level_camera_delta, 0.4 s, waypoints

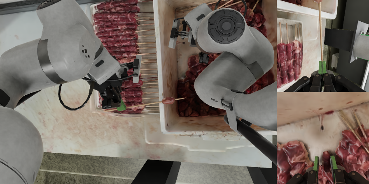R -12 831 98, -13 99 2, 15 0 99, 28. L -242 648 -97, 15 70 -69, 14 -71 -69, 3. Camera 859, -28 96 -8, 96 28 0

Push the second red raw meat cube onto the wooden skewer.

R494499494499499501501 L500500500500500500498
